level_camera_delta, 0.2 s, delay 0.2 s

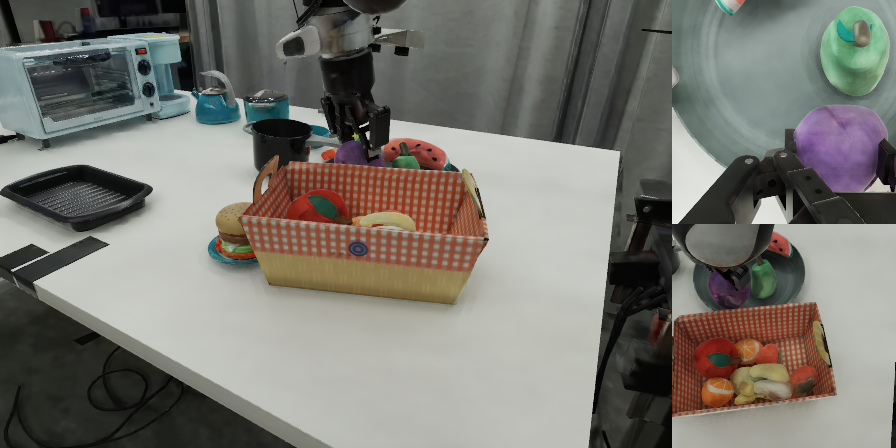R 37 236 656, 16 98 8, 56 -3 -83, 54. Camera 316, 0 47 88, 100 1 0

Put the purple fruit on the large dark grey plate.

R494513506504500501526
